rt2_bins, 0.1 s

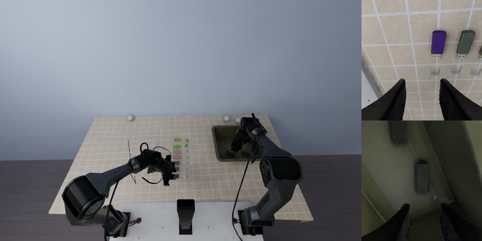R 341 -291 108, 2 4 -100, -92 40 0, 33. L 192 50 93, -2 -37 -93, 100 -4 -1, 33. Camera -70 9 866, 62 0 -78, -1 -100 -1

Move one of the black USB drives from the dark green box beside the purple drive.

0 128 127 122 126 131 126 167 128 128 127 128 128 128 168
